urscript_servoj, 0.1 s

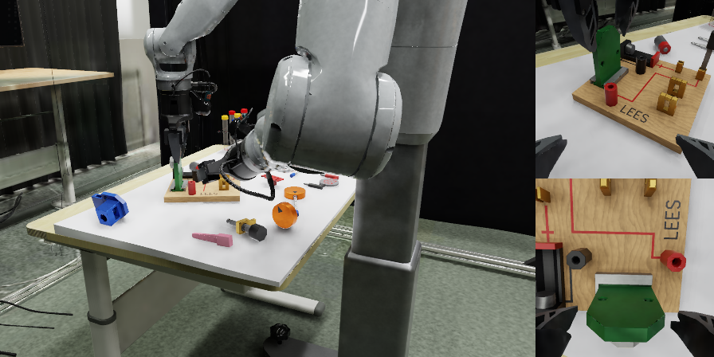R joints 4 -87 -64 -58 -37 -45 -1, 493 -97 95, -1 1 -100, -47 88 1, 72. L joints 93 -58 -30 -105 -26 12 32, 333 -31 89, 76 -42 -49, -49 -87 -1, 79. Camera -139 736 389, 41 -85 -32, -90 -43 0
servoj([0.0633, -1.5229, -1.1119, -1.0136, -0.6511, -0.7795, -0.0134]) # right
rq_move(21) # right
servoj([1.6221, -1.0169, -0.5174, -1.8396, -0.4565, 0.2043, 0.5504]) # left
rq_move(0) # left

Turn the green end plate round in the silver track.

servoj([0.0398, -1.5281, -1.1146, -0.9915, -0.6588, -0.7730, -0.0190]) # right
rq_move(25) # right
